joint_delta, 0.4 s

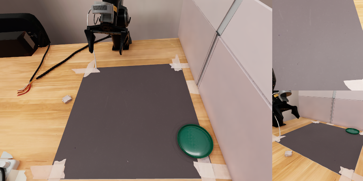R joints 0 16 -1 -14 24 9, 171 -22 99, 83 -9 -55, -3 -99 12, 100. Camera 580 120 370, -62 -8 -78, -3 100 -8

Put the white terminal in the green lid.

R450768351436497666458
